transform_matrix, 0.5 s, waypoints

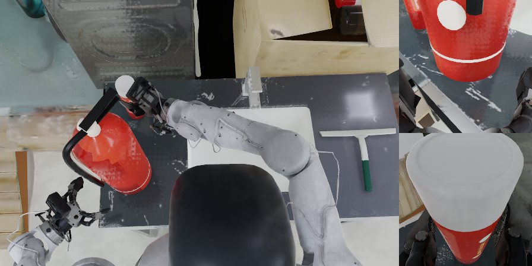R 558 232 141, 49 85 -21, 87 -50 0, 64. L 261 328 79, 68 -73 -5, -73 -68 0, 116. Camera 72 25 1163, 32 -1 -95, -4 -100 0
right matrix: 0.108 0.867 0.487 0.558 0.178 -0.499 0.848 0.232 0.978 -0.005 -0.208 0.141; gripper: 0.064
left matrix: 0.033 -0.730 0.683 0.261 -0.034 -0.684 -0.729 0.328 0.999 0.001 -0.047 0.079; gripper: 0.116

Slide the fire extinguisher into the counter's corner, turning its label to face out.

right matrix: 0.108 0.867 0.486 0.554 0.179 -0.498 0.849 0.217 0.978 -0.005 -0.209 0.172; gripper: 0.023
left matrix: 0.034 -0.731 0.682 0.261 -0.035 -0.683 -0.730 0.328 0.999 0.001 -0.049 0.079
